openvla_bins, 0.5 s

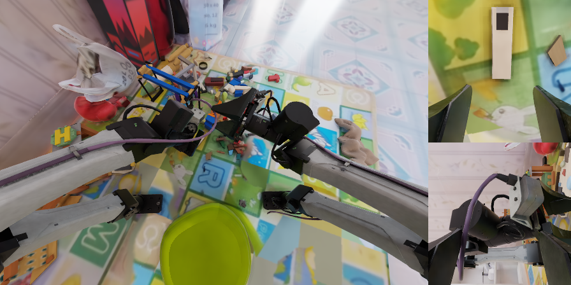R 9 -76 356, -87 -46 17, -1 36 93, 86. L -107 1 497, 25 -9 96, 83 53 -17, 67. Camera 571, 2 -34 -94

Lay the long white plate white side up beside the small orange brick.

done
